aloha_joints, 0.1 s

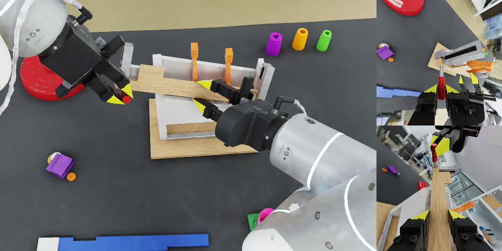R joints 36 -68 -21 120 -9 149 -76, 652 7 184, 70 68 -21, 50 -26 83, 32. L joints -35 -38 37 94 -7 34 -24, 610 150 250, -1 -49 -87, 40 -80 45, 13. Camera 182 68 842, 52 -3 -85, -7 -100 0
[-0.605, -0.661, 0.640, 1.649, -0.124, 0.587, -0.411, 0.16, 0.626, -1.190, -0.359, 2.087, -0.160, 2.595, -1.321, 0.37]

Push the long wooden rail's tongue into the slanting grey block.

[-0.592, -0.673, 0.636, 1.627, -0.129, 0.566, -0.401, 0.00, 0.626, -1.190, -0.359, 2.087, -0.160, 2.595, -1.321, 0.22]
